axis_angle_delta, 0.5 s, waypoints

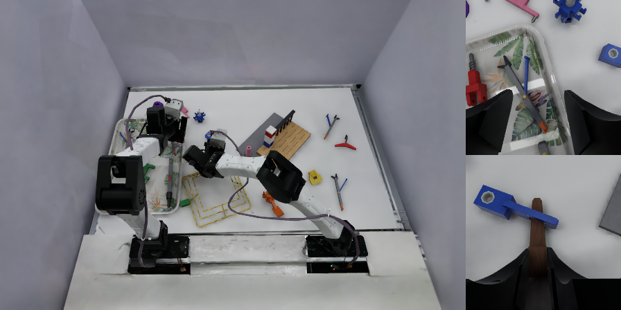R 389 113 19, 88 -19 -44, -24 -97 -6, 20. L 440 279 100, 79 -17 -59, -27 -96 -8, 62. Camera -173 54 959, 50 0 -87, -1 -100 0

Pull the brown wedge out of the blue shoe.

right position: -0.4 0.3 0.1; rotation: 0.35 0.63 0.69 1.5; gripper: 0.0
left rotation: -0.62 -0.22 -0.76 0.1; gripper: 6.2
